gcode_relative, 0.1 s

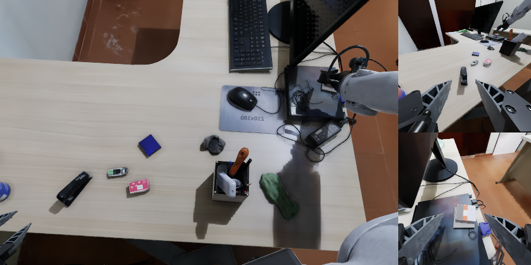R 442 -569 90, 55 -38 -74, -58 -82 0, 82. L 312 398 126, 54 -69 -48, -79 -61 0, 49. Camera 104 10 836, 38 -13 -92, -32 -95 0

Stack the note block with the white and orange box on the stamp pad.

T1 G91 G1 X1.9 Y-1.5 Z-5.3 A0.1 B0.3 C0.3 S82.4
T2 G91 G1 X0.0 Y0.0 Z0.0 A0.0 B0.0 C0.0 S49.7
